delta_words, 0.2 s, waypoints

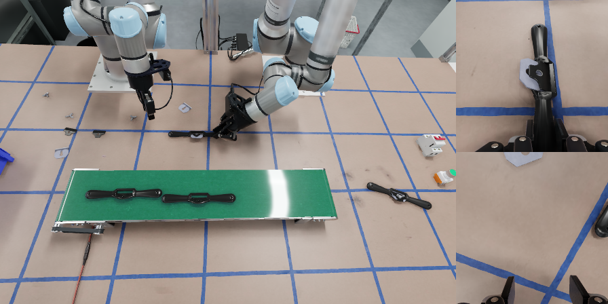R -247 652 532, -1 98 -21, 47 -18 -86, 55. L -2 688 478, -67 74 -1, -2 0 100, 24. Camera 706, 5 86 50, 100 -6 0

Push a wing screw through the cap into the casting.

R left 72 down 6 away 26 tipaway 6 ccw 26 tipleft 4 open 1 L left 1 down 1 tipaway 0 close 24
